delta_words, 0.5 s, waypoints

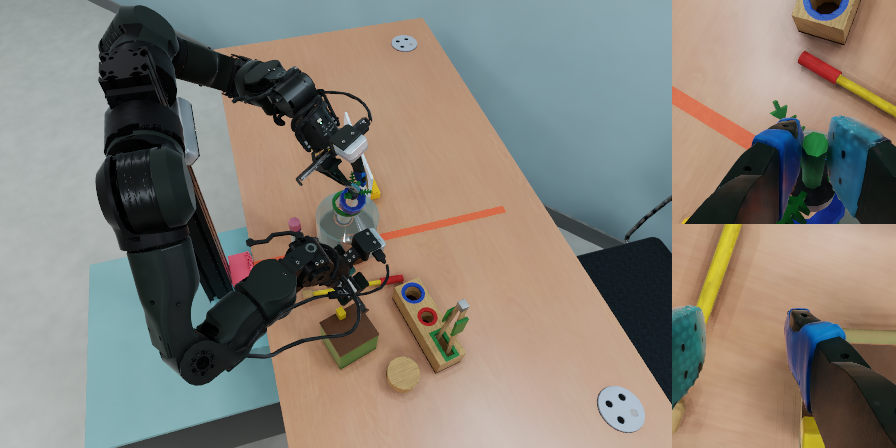R 37 799 426, 41 87 29, 53 4 -84, 27. L 40 651 539, 56 74 -36, -70 20 -69, 8. Camera 922, 0 82 57, 100 0 0

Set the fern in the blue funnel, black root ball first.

R right 27 down 27 away 18 tipaway 1 cw 9 tipleft 15 close 1 L right 3 down 12 away 4 tipaway 0 close 2
